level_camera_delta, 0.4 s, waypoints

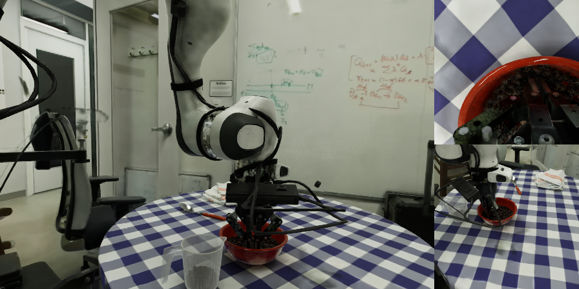R 87 292 555, 0 100 0, -99 0 11, 5. Camera 323, 0 9 100, 100 -2 0

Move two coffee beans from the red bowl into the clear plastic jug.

R491424492500500500495
